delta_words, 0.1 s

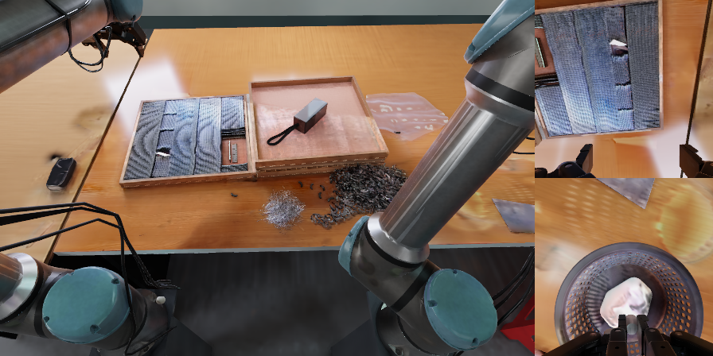R 633 632 618, 0 100 0, -95 0 -33, 14. L -372 407 704, 1 94 34, -100 1 1, 87. Camera 728, -1 80 60, 100 1 0

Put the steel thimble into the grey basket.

R down 22 close 14 L right 0 open 1
